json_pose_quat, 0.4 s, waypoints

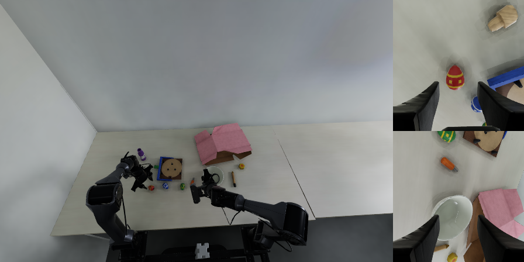R 247 -69 160, 57 11 -82, 79 22 58, 48. L 289 272 63, -9 -21 -97, 87 -49 2, 49. Camera -76 10 987, 64 -4 -77, -4 -100 2
{"right": {"position": [0.247, -0.069, 0.160], "rotation": [0.202, 0.581, 0.755, 0.227], "gripper": 0.048}, "left": {"position": [0.289, 0.272, 0.063], "rotation": [0.067, 0.859, 0.499, -0.093], "gripper": 0.049}}

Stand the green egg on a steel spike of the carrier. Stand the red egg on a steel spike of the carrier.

{"right": {"position": [0.251, -0.012, 0.129], "rotation": [0.266, 0.382, 0.874, 0.140]}, "left": {"position": [0.287, 0.268, 0.062], "rotation": [0.067, 0.849, 0.512, -0.112], "gripper": 0.048}}
